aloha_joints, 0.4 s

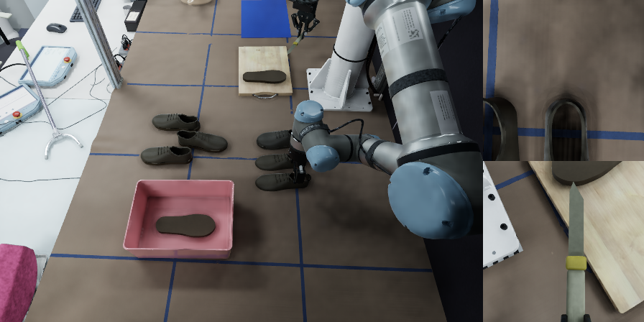R joints -1 -101 131 -62 81 28, 153 -251 102, 12 23 -97, 88 -47 0, 17. L joints -21 -65 -119 -130 -104 102, 220 492 63, 0 0 -100, -5 100 0, 82. Camera 382 1123 1031, 2 -57 -82, -100 -3 -1
[-0.359, -1.140, -2.082, -2.263, -1.817, 1.772, 0.94, -0.023, -1.760, 2.279, -1.090, 1.416, 0.486, 0.20]

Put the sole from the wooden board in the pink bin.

[-0.366, -1.180, -2.104, -2.199, -1.823, 1.689, 0.94, -0.023, -1.760, 2.279, -1.090, 1.416, 0.486, 0.00]
